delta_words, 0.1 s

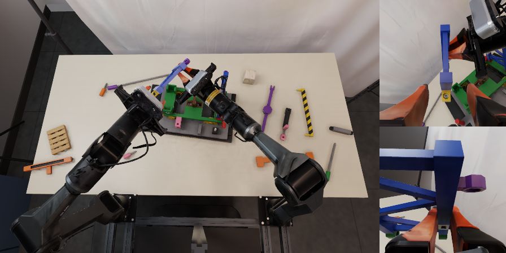R -48 636 415, -70 2 71, 70 -18 69, 16. L -116 574 290, 33 48 81, 67 49 -56, 45. Camera 980, -3 94 33, 100 3 0

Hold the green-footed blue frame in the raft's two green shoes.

R right 1 tipaway 0 close 16 L open 1
